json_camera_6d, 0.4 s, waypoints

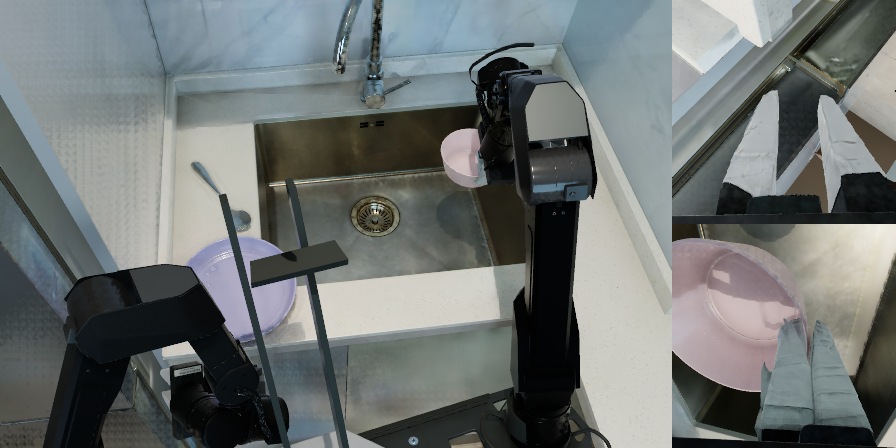R 255 -81 1122, -2 38 92, 7 92 -38, 4. L -252 244 969, -56 -8 83, 2 99 11, 25. Camera 970, 0 -56 -83
{"right": {"position": [0.255, -0.081, 1.122], "rotation": [0.997, -0.063, 0.044, 0.075, 0.923, -0.377], "gripper": 0.004}, "left": {"position": [-0.252, 0.244, 0.969], "rotation": [0.830, -0.074, 0.553, 0.018, 0.994, 0.106], "gripper": 0.025}}

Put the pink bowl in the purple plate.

{"right": {"position": [0.152, -0.044, 1.080], "rotation": [0.865, -0.418, 0.278, 0.489, 0.828, -0.276], "gripper": 0.000}, "left": {"position": [-0.252, 0.244, 0.969], "rotation": [0.829, -0.074, 0.555, 0.017, 0.994, 0.106], "gripper": 0.026}}
